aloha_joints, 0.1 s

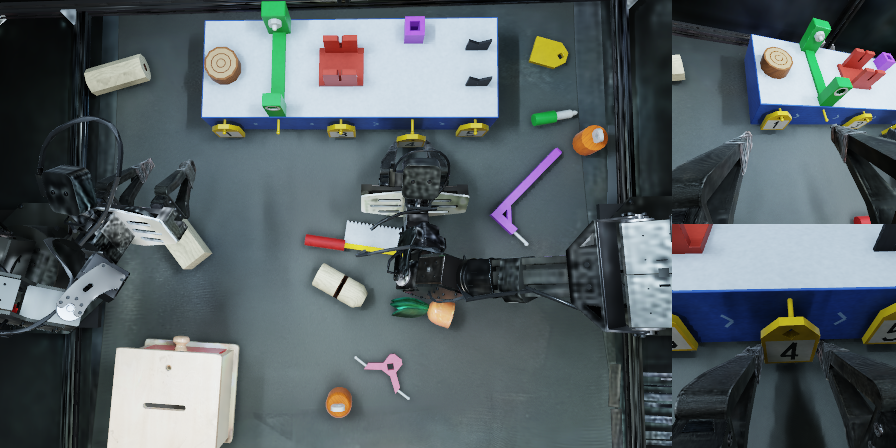R joints 2 29 25 107 -73 -37, 178 -102 42, 91 -1 -41, -1 -100 -1, 41. L joints -16 -24 57 69 71 -145, 131 226 168, 83 -30 -46, -13 -92 37, 61. Camera -5 -37 868, 8 6 -99, 0 -100 -6
[-0.278, -0.416, 0.997, 1.198, 1.244, -2.538, 0.99, 0.043, 0.506, 0.443, 1.871, -1.272, -0.638, 0.66]

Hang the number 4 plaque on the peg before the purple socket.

[-0.278, -0.416, 0.997, 1.198, 1.244, -2.538, 1.00, 0.034, 0.500, 0.443, 1.864, -1.268, -0.645, 0.50]
